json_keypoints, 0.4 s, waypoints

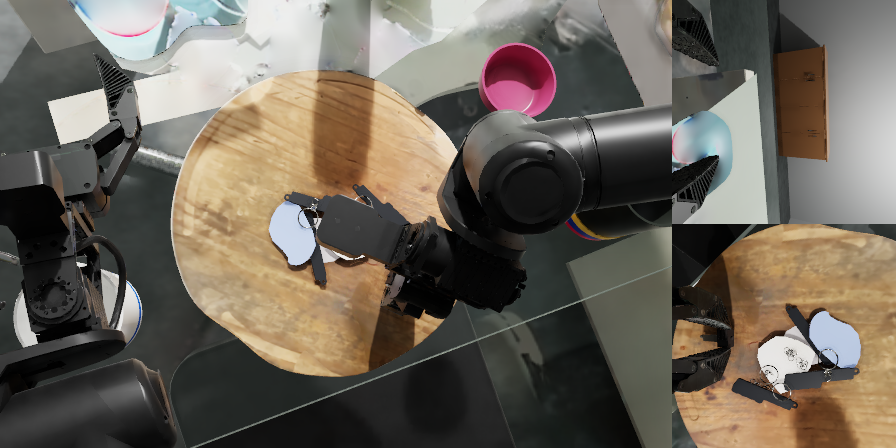R 177 -59 44, 0 0 -100, 75 -66 0, 23. L 485 232 219, 96 -11 -24, -12 -99 -1, 95. Camera 203 141 867, 7 -18 -98, -32 -94 15
{"right": {"points": [176.6, -58.7, 163.9, 161.1, -44.7, 43.9, 193.0, -73.0, 44.0]}, "left": {"points": [369.4, 245.3, 248.0, 478.2, 174.9, 218.0, 491.8, 288.7, 219.4]}}

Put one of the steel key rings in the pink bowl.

{"right": {"points": [175.3, -58.3, 155.9, 154.5, -39.9, 35.9, 195.8, -76.5, 35.9]}}
